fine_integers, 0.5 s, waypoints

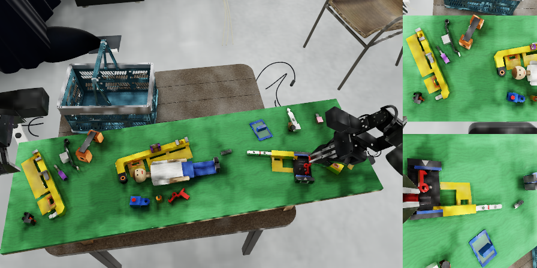R 496 -343 187, 16 54 -83, 96 -27 1, 11. L 540 356 366, 9 -8 -99, -100 0 -9, 107. Camera 143 37 937, 54 -9 -84, -17 -99 0
49570,-34255,18718,-21629,-16358,-6650,1054,54008,35607,36598,-22049,22160,-1934,10660

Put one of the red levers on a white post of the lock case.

49442,-34656,18152,-20275,-16479,-7210,0,53998,35597,36582,-22059,22172,-1937,10660
